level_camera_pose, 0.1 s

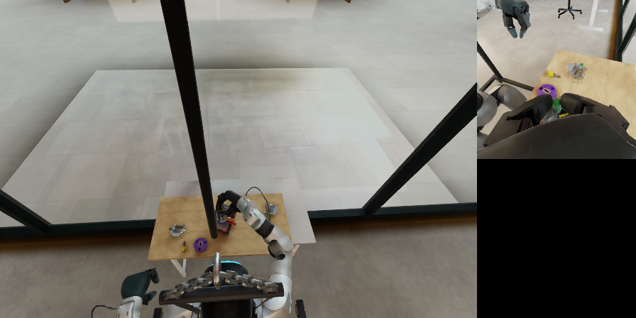R -68 813 423, -78 48 -39, -42 5 91, 10, tips -24 71 122, -24 88 121, -58 39 54. L -290 888 163, 30 95 11, 2 -12 99, 22, tips 13 66 125, 12 90 123, 46 35 50. Camera 1056, 1 75 66, 100 -1 0
R483703356422548461458505591010t500500500i500500500m500500500 L428722291530595511502488599022t500500500i500500500m500500500

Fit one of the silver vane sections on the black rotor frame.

R483703356422548461458506591017 L428722291530595511502488599026i500499500
